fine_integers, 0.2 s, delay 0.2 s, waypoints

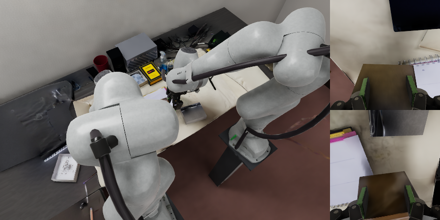R 321 -57 109, -6 27 -96, -97 21 12, 60. L 357 139 110, -17 -19 -97, 93 -35 -10, 60. Camera -152 310 1056, 43 -30 -85, -57 -82 0
32111,-5685,10878,-18576,23487,3727,5981,35724,13932,11039,25057,17574,-3906,6030

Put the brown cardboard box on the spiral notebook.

37928,-6081,11878,-18255,23482,4336,5960,39181,6648,12039,25453,17428,-4314,5960
